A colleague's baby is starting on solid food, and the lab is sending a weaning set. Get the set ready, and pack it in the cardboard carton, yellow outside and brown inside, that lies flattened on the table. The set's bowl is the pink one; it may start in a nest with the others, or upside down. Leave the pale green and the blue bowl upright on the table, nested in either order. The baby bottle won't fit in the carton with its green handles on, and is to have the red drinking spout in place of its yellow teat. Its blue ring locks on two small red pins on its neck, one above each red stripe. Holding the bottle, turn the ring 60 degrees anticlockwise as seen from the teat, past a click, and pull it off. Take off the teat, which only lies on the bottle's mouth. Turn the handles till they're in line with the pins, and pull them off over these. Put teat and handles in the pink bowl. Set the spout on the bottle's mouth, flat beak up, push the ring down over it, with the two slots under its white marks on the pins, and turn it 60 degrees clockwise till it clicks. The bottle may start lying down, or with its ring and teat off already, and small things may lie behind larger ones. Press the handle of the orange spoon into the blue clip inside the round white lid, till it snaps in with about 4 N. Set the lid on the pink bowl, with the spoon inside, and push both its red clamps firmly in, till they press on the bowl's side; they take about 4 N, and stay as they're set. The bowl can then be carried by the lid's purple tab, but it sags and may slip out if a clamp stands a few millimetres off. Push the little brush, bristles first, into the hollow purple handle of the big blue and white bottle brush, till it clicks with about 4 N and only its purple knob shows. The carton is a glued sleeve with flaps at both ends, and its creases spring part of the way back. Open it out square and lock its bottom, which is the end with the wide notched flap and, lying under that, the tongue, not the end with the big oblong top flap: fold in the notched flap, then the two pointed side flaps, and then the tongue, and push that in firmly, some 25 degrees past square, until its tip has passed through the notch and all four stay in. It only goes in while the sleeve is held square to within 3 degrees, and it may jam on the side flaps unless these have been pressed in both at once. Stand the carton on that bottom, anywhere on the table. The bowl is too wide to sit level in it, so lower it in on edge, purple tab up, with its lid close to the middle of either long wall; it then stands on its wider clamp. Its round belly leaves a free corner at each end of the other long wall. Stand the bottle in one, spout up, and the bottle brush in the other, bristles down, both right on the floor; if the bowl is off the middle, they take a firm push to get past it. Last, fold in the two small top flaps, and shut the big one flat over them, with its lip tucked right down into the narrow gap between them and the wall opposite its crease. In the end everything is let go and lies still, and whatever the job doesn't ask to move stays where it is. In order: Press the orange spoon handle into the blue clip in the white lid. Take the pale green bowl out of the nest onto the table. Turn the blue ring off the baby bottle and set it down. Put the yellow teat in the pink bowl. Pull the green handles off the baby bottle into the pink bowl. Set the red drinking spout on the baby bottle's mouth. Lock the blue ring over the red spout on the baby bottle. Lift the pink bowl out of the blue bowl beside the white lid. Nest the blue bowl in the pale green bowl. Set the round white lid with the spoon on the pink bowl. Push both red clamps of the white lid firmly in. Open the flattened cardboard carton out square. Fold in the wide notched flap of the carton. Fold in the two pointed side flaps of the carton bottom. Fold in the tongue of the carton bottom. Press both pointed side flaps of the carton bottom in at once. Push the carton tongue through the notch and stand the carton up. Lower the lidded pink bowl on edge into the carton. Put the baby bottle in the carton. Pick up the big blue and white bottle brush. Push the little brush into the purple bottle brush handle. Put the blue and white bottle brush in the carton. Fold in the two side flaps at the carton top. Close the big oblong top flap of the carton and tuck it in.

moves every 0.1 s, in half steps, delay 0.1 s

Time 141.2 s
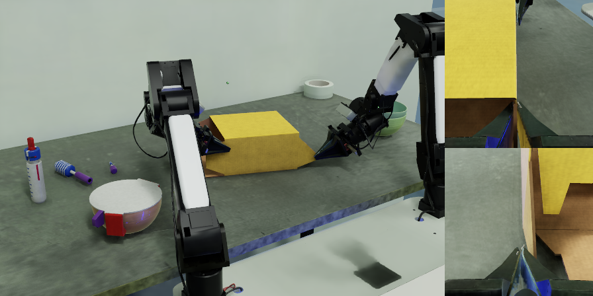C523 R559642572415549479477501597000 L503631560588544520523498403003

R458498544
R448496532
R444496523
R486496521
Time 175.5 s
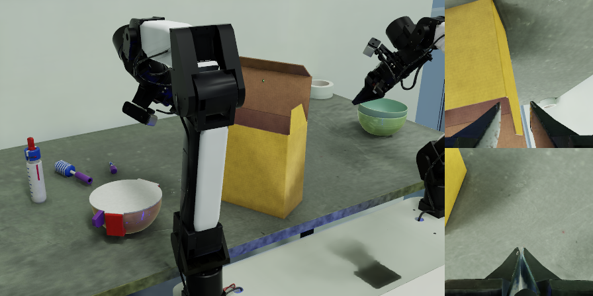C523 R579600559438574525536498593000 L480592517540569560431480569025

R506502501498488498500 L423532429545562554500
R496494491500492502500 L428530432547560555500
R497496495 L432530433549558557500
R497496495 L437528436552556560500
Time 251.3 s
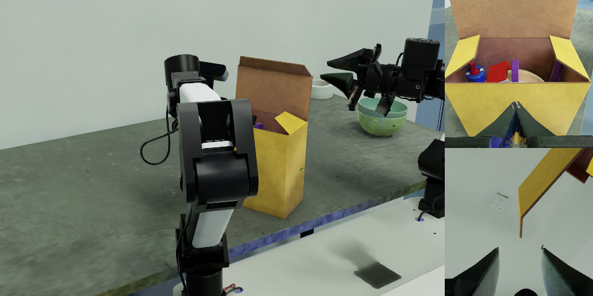C523 R552569525416500554454552429029 L505593507547543577585501448000

R465506520497498503490
R465502518497498505500
R465498518497496505500
R467494517
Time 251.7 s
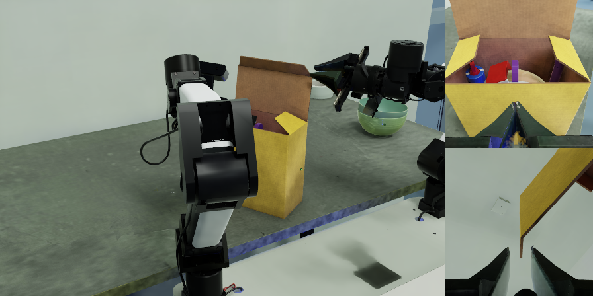C523 R546571529417500555453552429016 L505593507547543577585501448000

R479492509498496502483
R490494500498498502483
R498496498498498502495
R500496500
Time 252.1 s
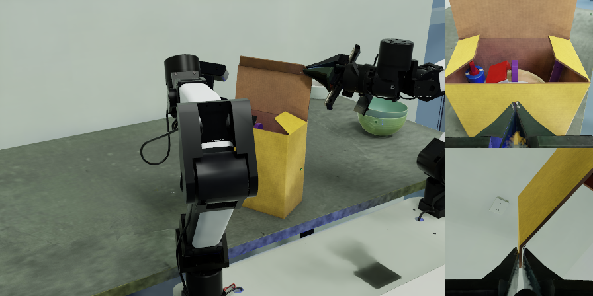C523 R542571531416500554453551428002 L505593507547543577585501448000

R500496500
R500496500
R494498489516500490498
R487500480534500478498
R479506468561500462498
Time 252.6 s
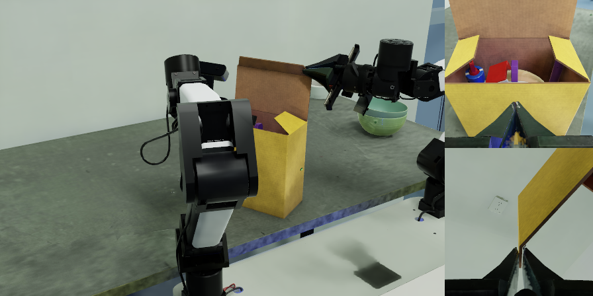C523 R542571530416500554455556431002 L505593507547543577585501448000

R475510460579502450498
R475518460590502443498
R475524462593504441498
R478528466595504440498
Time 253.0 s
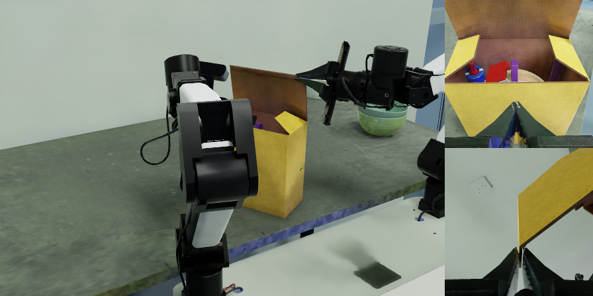C523 R536574521415499553478591466002 L505593507547543577585501448000

R481532469595504440498
R484536475595504440498
R485538477595504440498
R488540482595504440498
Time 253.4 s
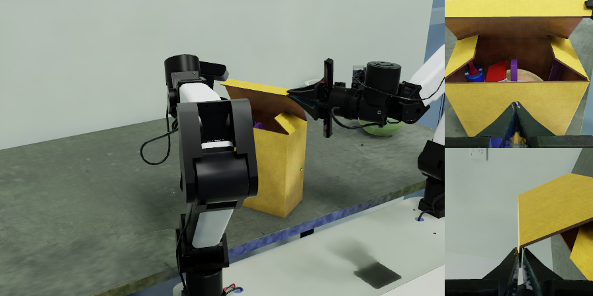C523 R532581514415499552513597523002 L505593507547543577585501448000

R491542486595504440498
R494544489595504440498
R496544491595504440498
R497544495588502444498
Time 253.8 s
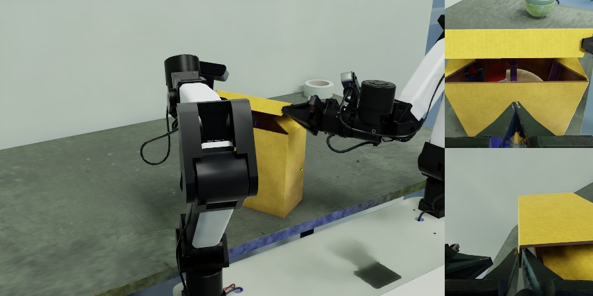C523 R530589511415499553542559569002 L505593507547543577585501448000

R500540498581502447498
R500538498563502460498
R500536500548502469498
R502522500527502482498
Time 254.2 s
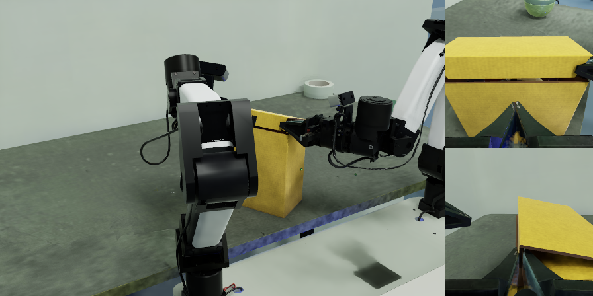C523 R529596510415499553552511585002 L505593507547543577585501448000

R502510502514502489498
R502510502508502492498
R502510502507500492498
R502510500505500493498
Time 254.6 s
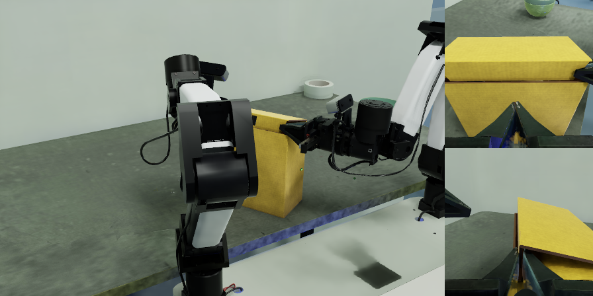C523 R529597510415499553553503585002 L505593507547543577585501448000

R502510500505500495498
R500510500505502495498
R500510500503500495498
R500508502
